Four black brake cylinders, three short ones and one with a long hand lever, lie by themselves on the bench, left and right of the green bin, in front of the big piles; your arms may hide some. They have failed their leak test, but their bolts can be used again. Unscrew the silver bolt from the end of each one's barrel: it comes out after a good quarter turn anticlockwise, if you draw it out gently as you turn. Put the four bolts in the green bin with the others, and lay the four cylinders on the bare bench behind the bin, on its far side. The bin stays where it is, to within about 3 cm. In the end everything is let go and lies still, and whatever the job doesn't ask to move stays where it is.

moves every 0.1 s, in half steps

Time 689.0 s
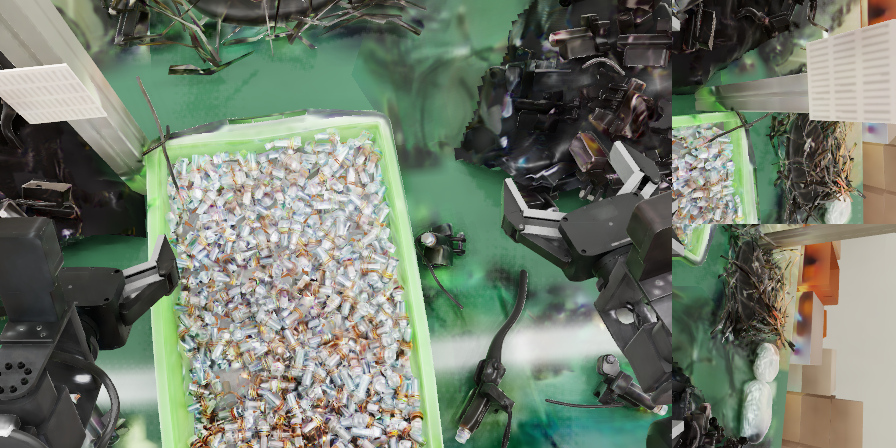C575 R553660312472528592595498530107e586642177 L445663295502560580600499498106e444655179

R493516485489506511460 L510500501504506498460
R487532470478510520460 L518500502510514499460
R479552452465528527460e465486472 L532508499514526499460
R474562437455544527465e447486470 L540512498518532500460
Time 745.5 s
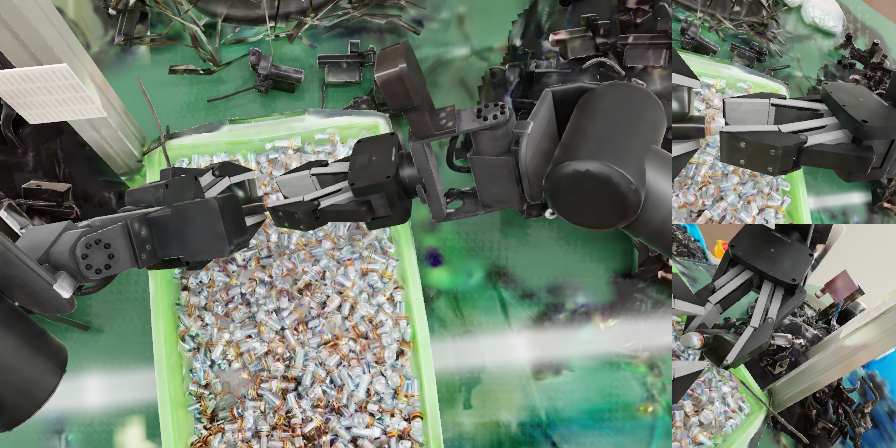C575 R485667302406533494514555583036e605637258 L479671305557569544520539410038e393624216

R486506501
R492504501
R498502502
hold
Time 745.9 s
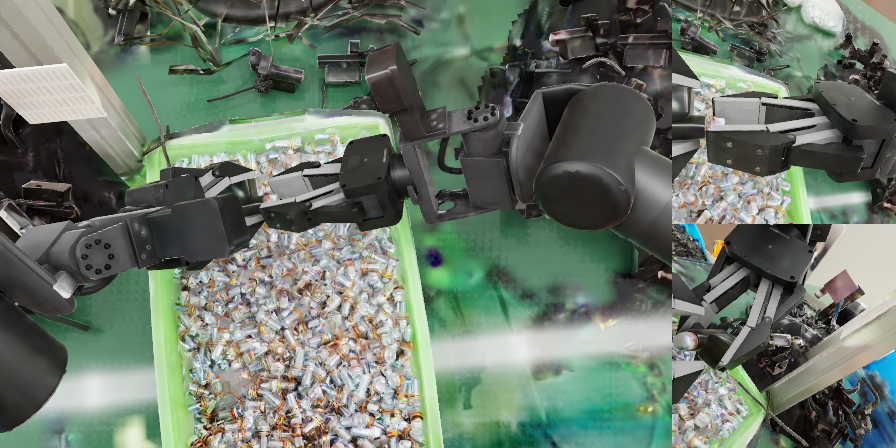C575 R484667302406533493514555583036e604638259 L479671305557569544520539410038e393624216

hold
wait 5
R500502500502500498465
R500502502502500498465
R500500500502498500476
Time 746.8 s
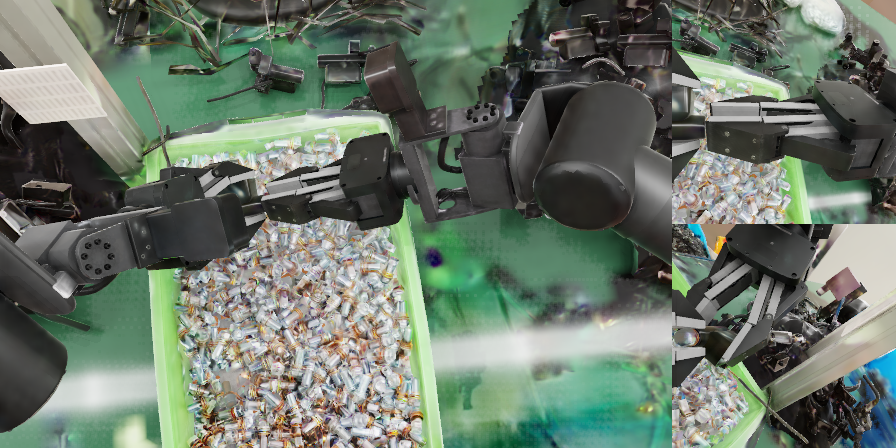C575 R484668303406534494514553583015e604638259 L478671305557569544520540410038e393624216

R500500500502498500486
R500502500518494502486
R500502502536488502486
R500502500562478504490
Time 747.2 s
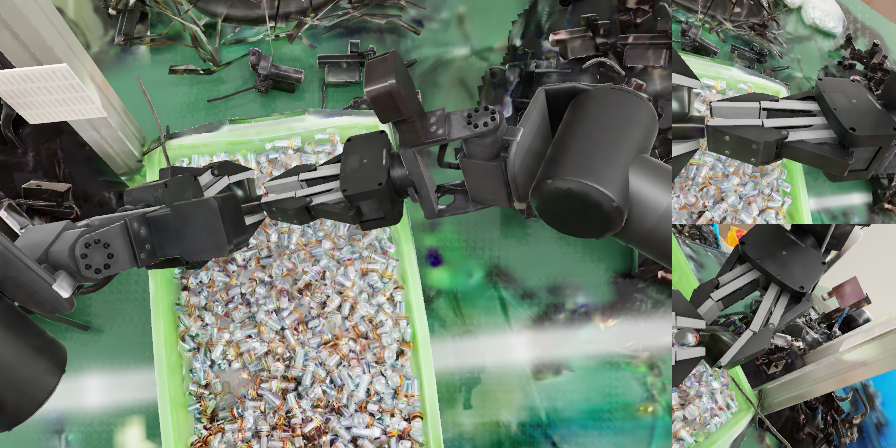C575 R484668303406534494510542590015e605637259 L478670305557569544520540411038e393624216

R502500500582470505490
R504502498592466504490
R502502498594464504490
R502502498594464506490e494504501
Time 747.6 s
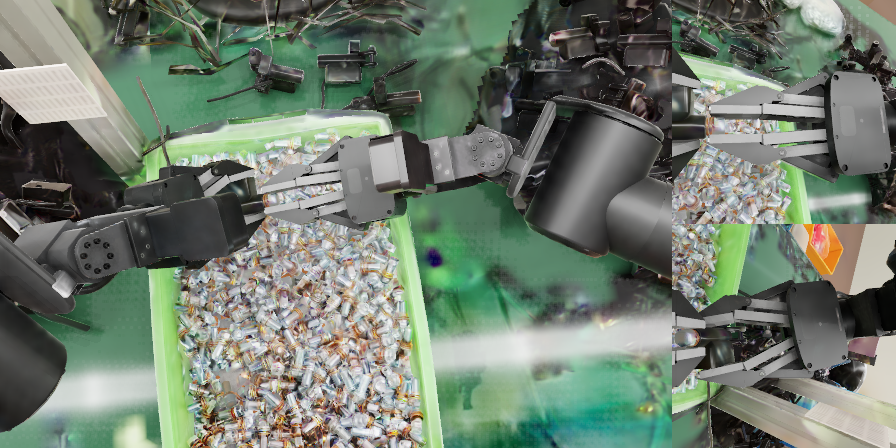C575 R484668303406534494483469594015e607635259 L478670305557569544520540411038e393624216

R504502500596464506490e487506505
R504502500594464506490
R504502502592466506490
R504500504580470504490
